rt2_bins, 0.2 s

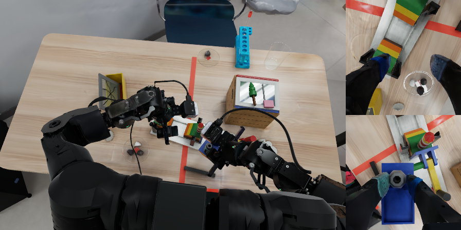R 202 -60 148, 30 46 -84, 86 -51 2, 22. L 265 61 129, 8 -25 -96, -97 -23 -2, 53. Camera -6 22 863, 38 5 -92, 13 -99 0

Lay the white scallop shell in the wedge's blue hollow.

0 138 146 134 123 128 135 255 125 147 124 125 127 145 108
